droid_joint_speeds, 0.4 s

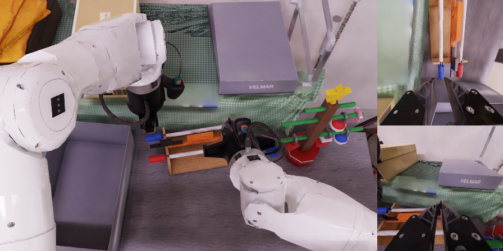R joints -54 -39 25 -130 84 21 -66, 436 -83 34, 82 15 -56, 18 -98 0, 7. L joints -31 -87 68 -74 -88 28 -57, 441 98 16, -19 -3 -98, -97 -18 19, 25. Camera 24 3 876, 44 0 -90, 1 -100 0

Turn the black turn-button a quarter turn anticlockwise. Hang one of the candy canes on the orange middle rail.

[-0.07, -0.04, -0.10, 0.15, -0.18, -0.11, 0.13, 1.00, 0.00, 0.00, 0.00, 0.00, 0.00, 0.00, 0.00, 0.72]
